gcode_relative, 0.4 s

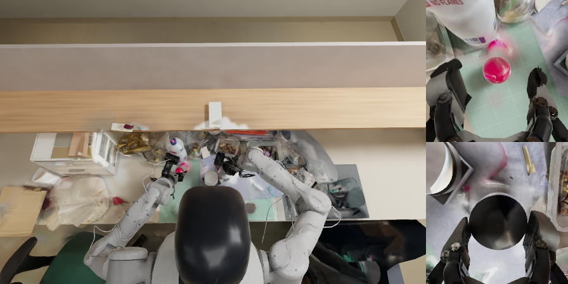R 451 -112 65, 13 41 -91, 95 -32 -1, 71. L 427 157 112, 64 -24 -73, -35 -94 0, 75. Camera 66 -11 1343, 39 -1 -92, -2 -100 1

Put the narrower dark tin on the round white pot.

T1 G91 G1 X-27.9 Y26.7 Z63.6 A0.1 B-0.1 C0.0 S54.2
T2 G91 G1 X0.0 Y0.0 Z0.0 A0.0 B0.0 C0.0 S74.3
